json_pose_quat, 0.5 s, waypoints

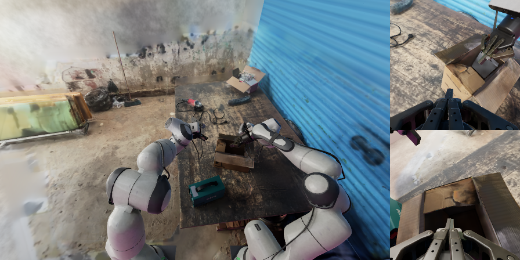R 649 -244 239, 10 66 -75, 89 -39 -22, 0. L 660 -52 313, 27 -65 -71, -79 -57 22, 0. Camera -72 8 1149, 70 2 -72, 1 -100 -2
{"right": {"position": [0.649, -0.244, 0.239], "rotation": [0.273, -0.803, -0.479, -0.227], "gripper": 0.000}, "left": {"position": [0.660, -0.052, 0.313], "rotation": [0.259, 0.839, -0.386, 0.282], "gripper": 0.000}}

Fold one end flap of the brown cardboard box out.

{"right": {"position": [0.649, -0.203, 0.206], "rotation": [0.268, -0.820, -0.447, -0.236]}, "left": {"rotation": [0.258, 0.840, -0.386, 0.282]}}
